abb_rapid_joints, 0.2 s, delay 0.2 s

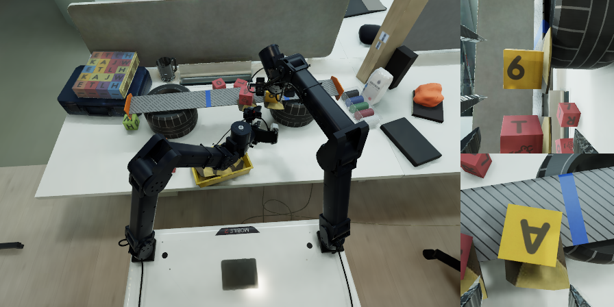R joints 22 112 120 -65 18 26, 464 -157 228, 56 -8 -82, -13 -99 1, 57. L joints -53 115 68 39 -23 84, 402 -100 175, 87 -48 -14, -17 -1 -99, 65. Camera -197 9 858, 55 0 -84, -4 -100 -3
T_ROB_R: MoveAbsJ [22.4,112.5,119.5,-64.6,17.8,25.7], vmax, fine, tool0;
T_ROB_R: g_MoveTo 57.3;
T_ROB_L: MoveAbsJ [-52.9,114.8,68.2,39.2,-23.0,83.8], vmax, fine, tool0;
T_ROB_L: g_MoveTo 65.5;

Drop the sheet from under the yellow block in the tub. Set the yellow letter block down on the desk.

T_ROB_R: MoveAbsJ [22.5,113.0,120.2,-65.0,18.6,26.1], vmax, fine, tool0;
T_ROB_R: g_MoveTo 57.6;
T_ROB_L: MoveAbsJ [-52.9,117.2,72.2,38.1,-21.1,87.9], vmax, fine, tool0;
T_ROB_L: g_MoveTo 66.3;
